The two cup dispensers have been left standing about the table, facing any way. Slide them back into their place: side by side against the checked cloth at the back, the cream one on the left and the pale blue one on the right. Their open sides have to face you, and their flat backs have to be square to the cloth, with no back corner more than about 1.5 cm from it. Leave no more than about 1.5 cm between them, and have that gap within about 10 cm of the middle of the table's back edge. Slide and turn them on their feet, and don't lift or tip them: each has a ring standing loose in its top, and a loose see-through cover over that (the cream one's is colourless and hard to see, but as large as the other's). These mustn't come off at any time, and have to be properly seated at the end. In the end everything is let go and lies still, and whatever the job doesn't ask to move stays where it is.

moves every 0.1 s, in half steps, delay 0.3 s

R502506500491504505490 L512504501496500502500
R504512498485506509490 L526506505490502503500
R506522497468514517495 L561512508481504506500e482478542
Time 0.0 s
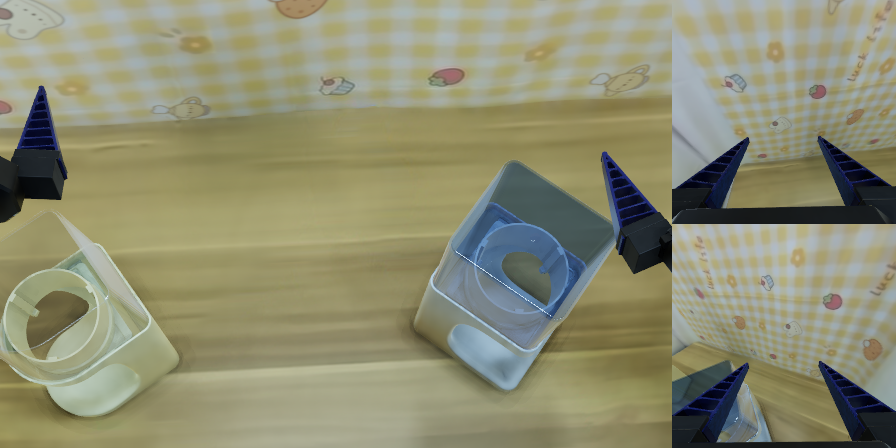C572 R562672325462528588591499540104e599681208 L428670333504526597600500496103e428695219

R511536493451522529500 L584522508473504509500e482466560
R511542491442526534500 L600530504471508513500
R513550487436532536500 L604534501471506513500
R512552485436534534500 L603544490475506510500e519472550
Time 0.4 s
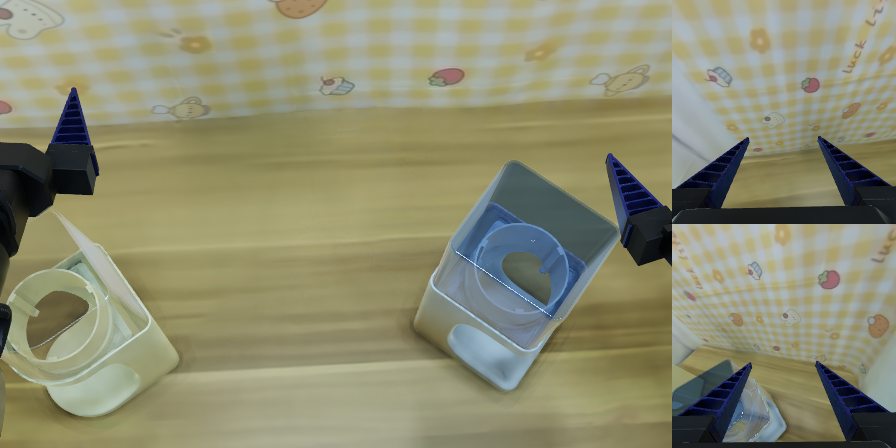C572 R563677324465541584594517531095e601680213 L436673334504537593600502495103e428692225

R510556483438536534500 L598546484479506508500e508476537
R508560481439540530500 L581556476481502508500
R506562479439540526500 L581556470485502507500
R505564474442542520500e512464535 L574566459487500505500e516504500
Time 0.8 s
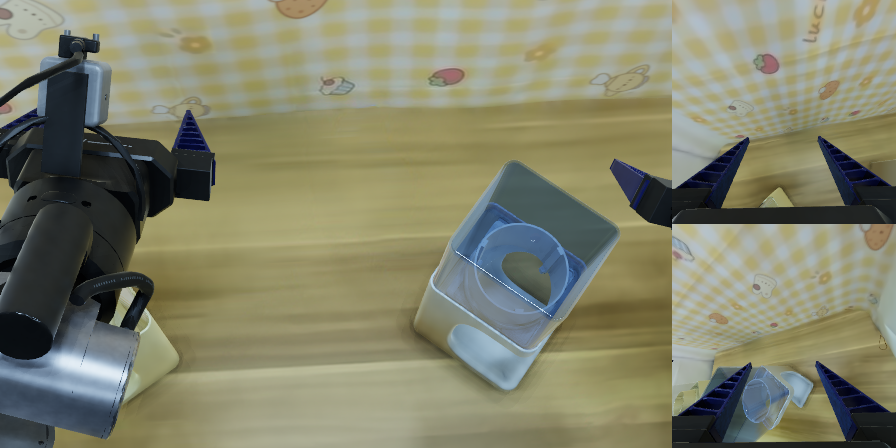C572 R565686321469565569589546497095e603675225 L455680333504553585599507491103e431686237

R505568472442546516500e515462530 L567570455490496503500e505504494
R503574468447550509500 L549574449494494503500
R500576464449552505500 L546578440496492500500
R494578463457552504500e497496508 L535584431498486498500
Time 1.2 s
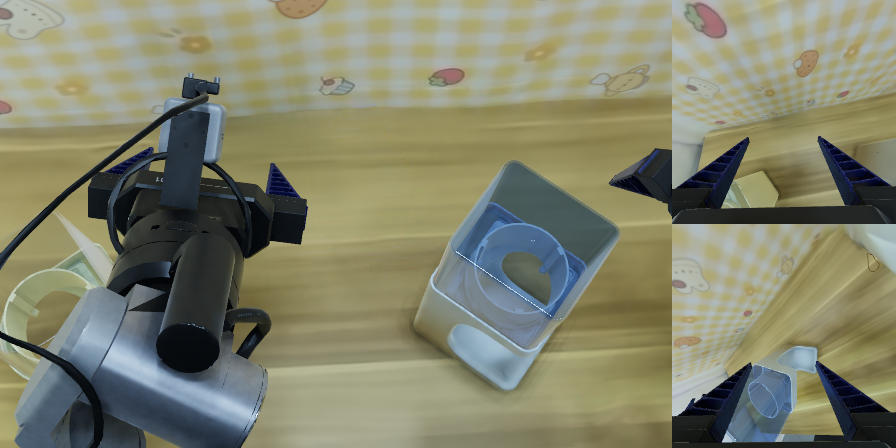C572 R566701315472587541566548443095e604670235 L473694326501563577599510491103e436687237

R492582463464554502500e504498498 L525584428500482498500e498524456
R494588457470552501500 L504588422502476496500e489524449
R488588457476552504500 L482588422504470498500
R482584456481550510500 L466588420502466498500
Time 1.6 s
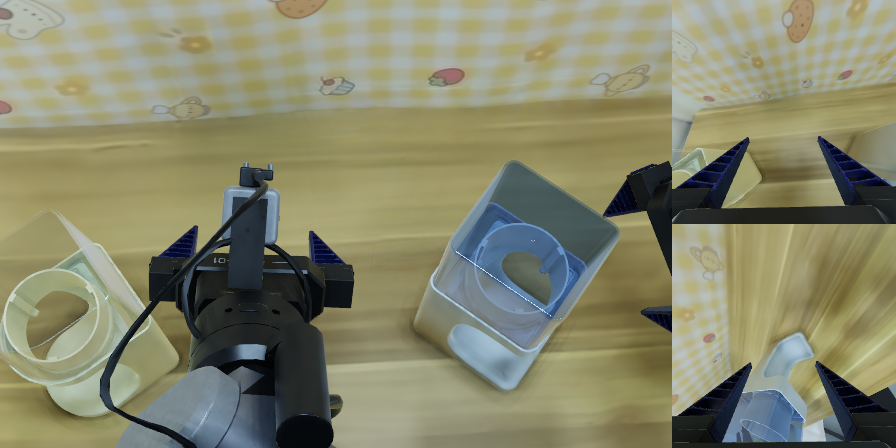C572 R566717308479596519533525409095e603669238 L481710313493565576600509501103e439692229

R480578460487548513500e497528449 L455580425502464496500
R480572464490544519500e498526441 L441572432503460494500
R480568464494538521500 L430564439503458494500
R481556472496532524508 L430548453502462496500
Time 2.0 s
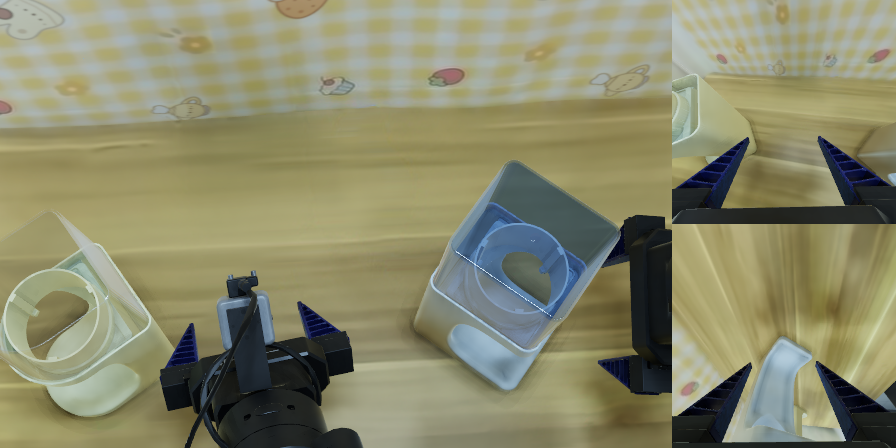C572 R564733301481598510498510401095e601674234 L477725300479562575597506522103e438697218

R486542478498526522508 L436538461500468498500
R491526489501518514505 L454522477500478498500
R493518489499510510500 L469514487500488500500e504502476
R496508498499504506500 L484504494e506502482
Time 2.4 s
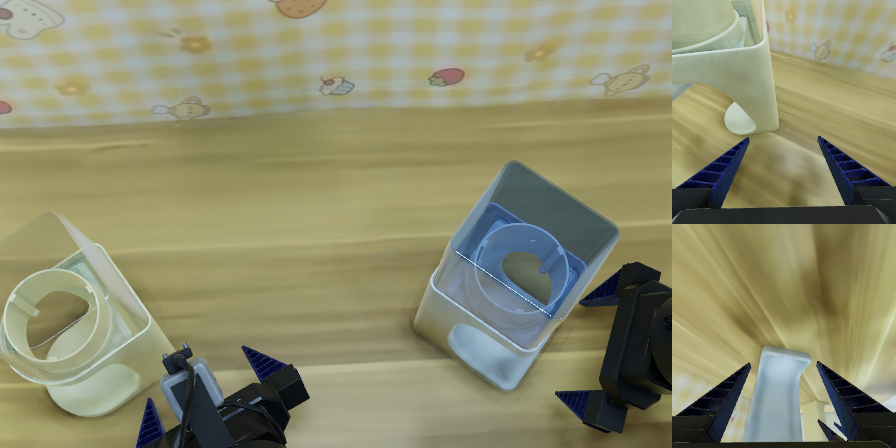C572 R559747294468594514467502406100e599681221 L462739286459562567585500552103e438699205

R500504498 L498504496
hold
hold
hold
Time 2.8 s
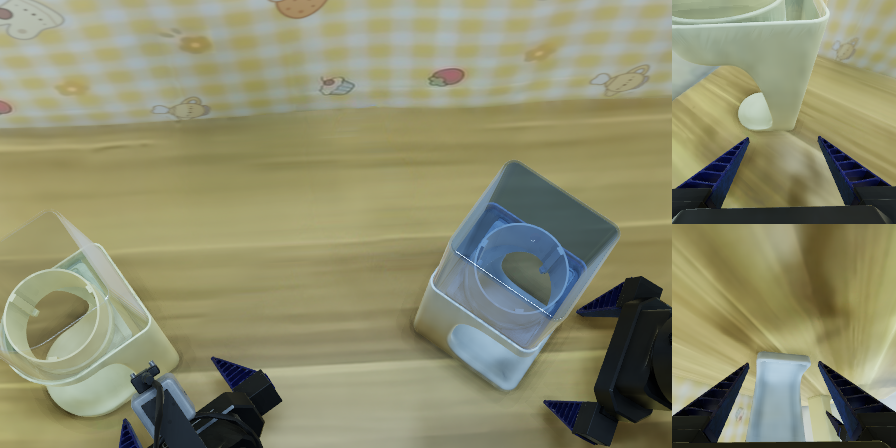C572 R558750293463592515461500408102e597683217 L457741284453562563581500559103e438700201

R489508505 L497500506502500502500
R479516508 L495500510506500505500
R475524512 L490500515510500505500
R476530516 L488504517511502507500
R479524512 L484506520511502509500
R483516510 L484506522509502509500
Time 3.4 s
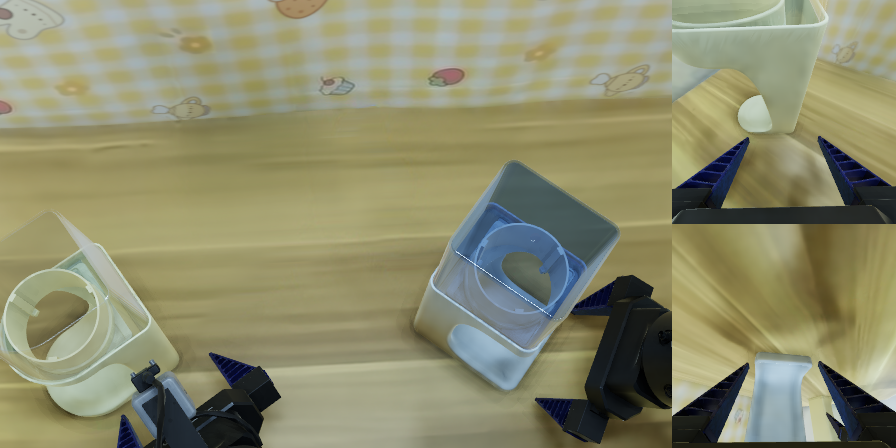C572 R556752294463592516461500408102e595684218 L456741285452559565580500560103e438700201

R484508502500504498500 L481504524507500507500
R483502492 L482504522
R483500492500510500500 L484504520502500502479
R488500501500516500500 L486504517502500502479
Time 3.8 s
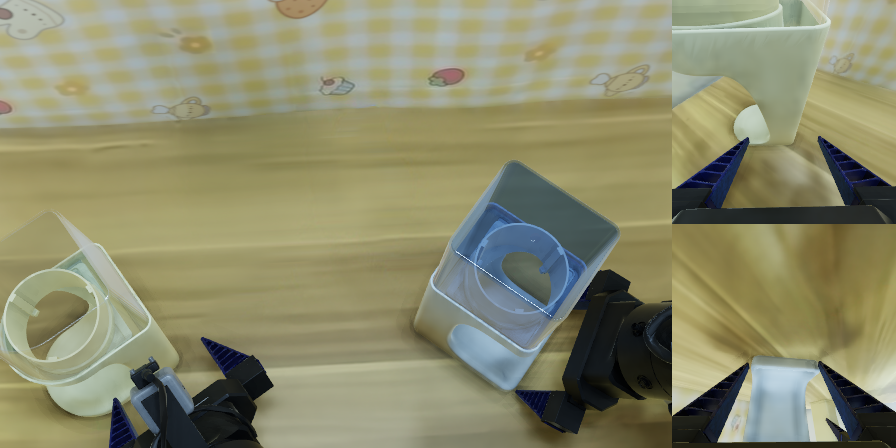C572 R552756296463592516460500408102e592686220 L453742289450551570581499559103e437699203

R488500503502514502500 L489502511502500502481
R487498505502514502500 L491502509500500502491
R492500503500508500483 L493502505500500500460
R496498502500502500483 L496500504500500500460
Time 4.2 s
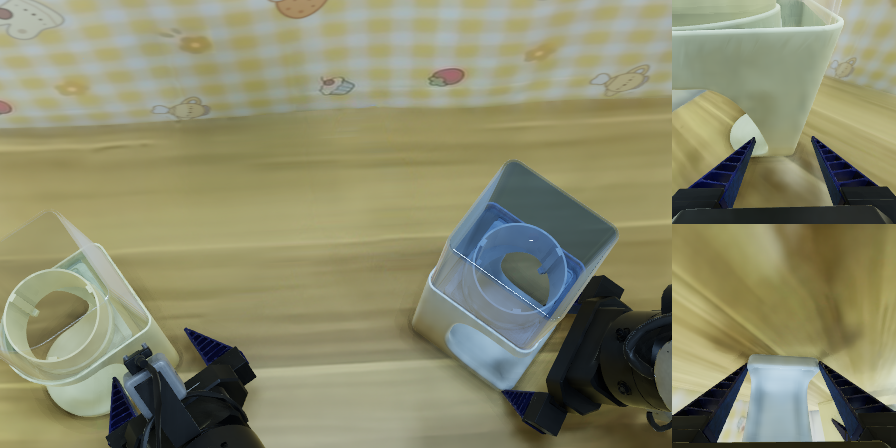C572 R549756296465592519452500412103e591687217 L451743293449549570581500559082e436699205

R498500500500500500484 L498500500500500500464
L500500500500500500481
L500500500500500500481
L498500500500500500481
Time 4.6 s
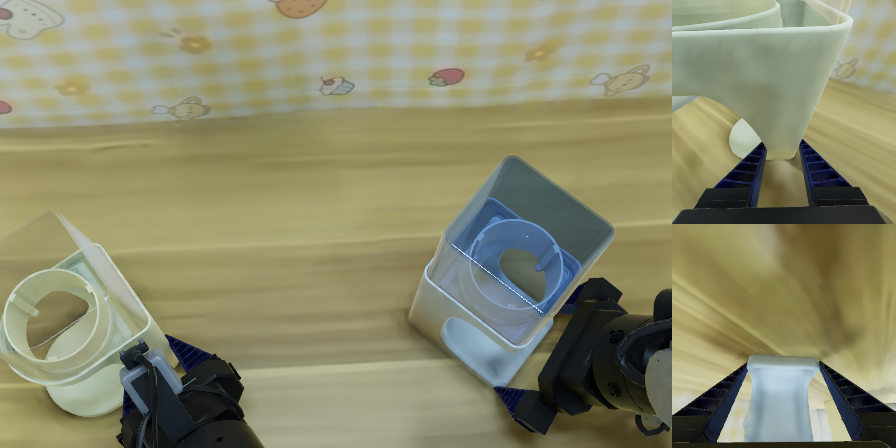C572 R548757296466592521448500415103e589688216 L450743294449549570581500559045e435699205

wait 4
R496498504500504500490 L502498500
R491494505500506500490 L504498502
R483494512500514500490 L510498505500504500490
R474496519500520500490 L513498509
R461496528502526500490 L521498514502506500490
